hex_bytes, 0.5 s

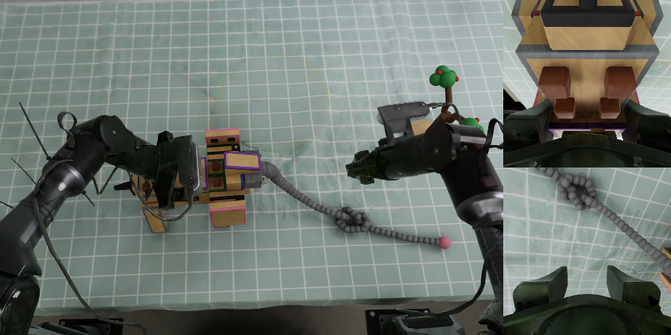R 204 693 286, -26 93 25, -94 -19 -27, 45. L -115 745 277, 50 87 2, -9 3 100, 63. Camera 856, 0 93 38, 100 0 0

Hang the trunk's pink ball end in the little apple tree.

92059B8659BE81BBEC8B28498458317BB7FE78FC6B
